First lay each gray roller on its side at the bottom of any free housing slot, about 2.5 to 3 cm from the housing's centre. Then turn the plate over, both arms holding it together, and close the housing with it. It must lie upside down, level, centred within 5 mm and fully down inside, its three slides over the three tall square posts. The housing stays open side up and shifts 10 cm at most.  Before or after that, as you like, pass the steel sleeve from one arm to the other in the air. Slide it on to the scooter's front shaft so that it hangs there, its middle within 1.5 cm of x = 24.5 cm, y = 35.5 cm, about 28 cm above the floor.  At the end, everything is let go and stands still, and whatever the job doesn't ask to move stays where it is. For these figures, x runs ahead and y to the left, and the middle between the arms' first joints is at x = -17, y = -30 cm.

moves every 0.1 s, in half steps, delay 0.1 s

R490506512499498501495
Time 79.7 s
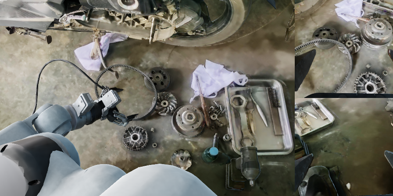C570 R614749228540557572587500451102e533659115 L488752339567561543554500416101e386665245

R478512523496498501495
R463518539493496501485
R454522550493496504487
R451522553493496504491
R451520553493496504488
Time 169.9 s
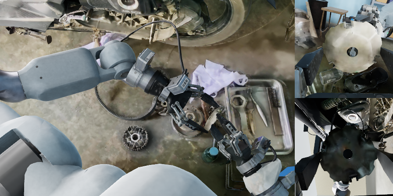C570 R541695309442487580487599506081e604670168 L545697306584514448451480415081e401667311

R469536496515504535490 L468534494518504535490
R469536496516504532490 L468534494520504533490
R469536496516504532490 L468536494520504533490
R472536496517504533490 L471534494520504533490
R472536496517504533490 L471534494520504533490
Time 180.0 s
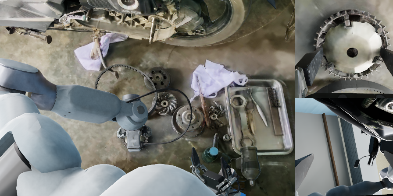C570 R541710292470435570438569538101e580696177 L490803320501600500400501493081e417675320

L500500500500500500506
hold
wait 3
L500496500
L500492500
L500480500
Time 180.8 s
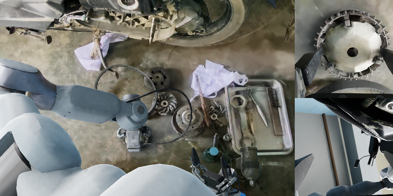C570 R541710292470435570438569538101e580696177 L490803320501600499400501493084e416674320

L499472501
L500442503
L500416503
L491396508
L484388512
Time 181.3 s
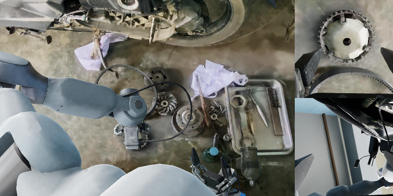C570 R541710292470435570438569538101e580696177 L488790320500600499400500493085e412667322

L480402513
L485420508
L494456503
L500484503
hold
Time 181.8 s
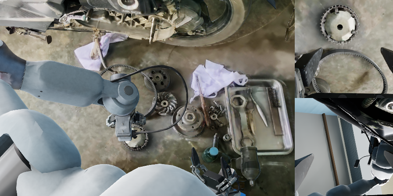C570 R541710292470435570438569538101e580696177 L484772322501600499400501494085e404653325

hold
hold
hold
hold
hold
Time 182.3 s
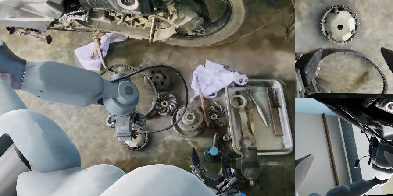C570 R541710292470435570438569538101e580696177 L484771322501600500400501493085e404653325

hold
hold
hold
hold
hold
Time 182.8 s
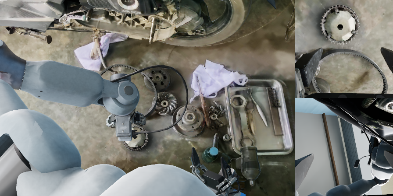C570 R541710292470435570438569538101e580696177 L484771322501600500400501493085e404653325

hold
hold
hold
hold
hold
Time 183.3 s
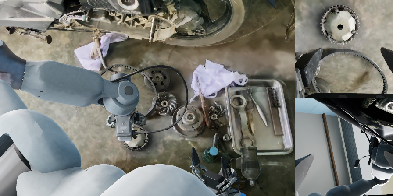C570 R541710292470435570438569538101e580696177 L484771322501600500400501493085e404653325

done
